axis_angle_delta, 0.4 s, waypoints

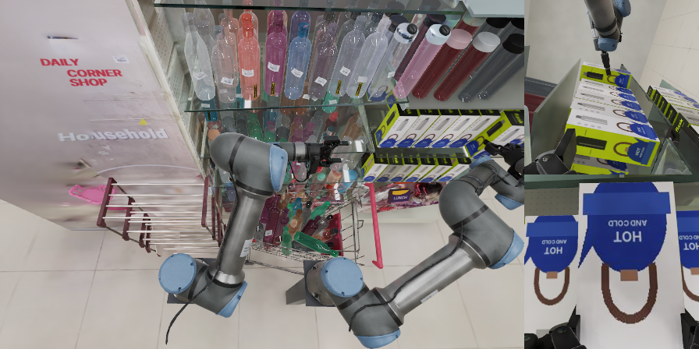R 582 -1017 118, 89 1 -45, 0 100 1, 72. L 484 -336 160, 7 -99 -9, -28 6 -96, 87. Camera -105 3 1081, 46 0 -89, 2 -100 1

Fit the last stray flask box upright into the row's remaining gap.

right position: 2.4 0.0 -0.4; rotation: -0.48 -0.77 0.41 0.1; gripper: 5.0
left position: 0.0 0.0 0.0; rotation: 0.09 -0.86 -0.50 0.6; gripper: 8.7
